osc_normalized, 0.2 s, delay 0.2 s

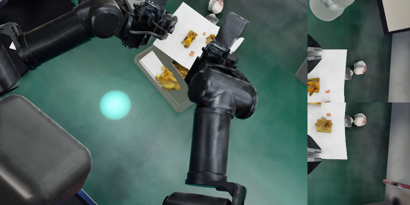R 618 -19 119, 64 4 -76, 7 -100 1, 9. L 604 162 118, 64 5 -77, 7 -100 0, 9. Camera 89 -216 1227, 26 22 -94, 64 -77 0

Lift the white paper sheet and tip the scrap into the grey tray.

[-0.005, 0.009, 0.045, 0.018, -0.213, -0.004, 1.00, -0.004, -0.001, 0.044, 0.016, -0.221, 0.008, 1.00]
